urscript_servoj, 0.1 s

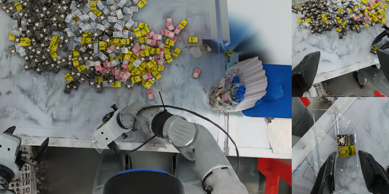R joints -63 8 107 59 22 -7 27, 207 111 22, -6 49 -87, 78 57 27, 32. L joints 19 19 56 -35 4 41 -81, 168 285 197, 76 -31 -58, -36 -93 2, 82. Camera 97 5 1076, 18 0 -98, -2 -100 0
servoj([-1.0955, 0.1404, 1.8738, 1.0346, 0.3800, -0.1150, 0.4686]) # right
rq_move(156) # right
servoj([0.3363, 0.3259, 0.9735, -0.6128, 0.0631, 0.7129, -1.4210]) # left
rq_move(0) # left

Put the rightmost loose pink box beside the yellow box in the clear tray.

servoj([-1.1013, 0.1399, 1.8737, 1.0256, 0.3794, -0.1122, 0.4670]) # right
rq_move(157) # right
